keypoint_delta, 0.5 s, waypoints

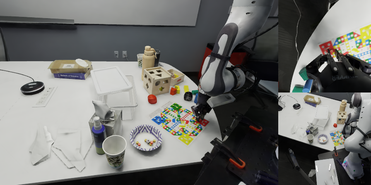R 351 564 604, 3 100 -8, -93 0 -38, 25. Camera 590, 2 56 83, 100 -4 0

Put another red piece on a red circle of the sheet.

R420430449496501509504499495
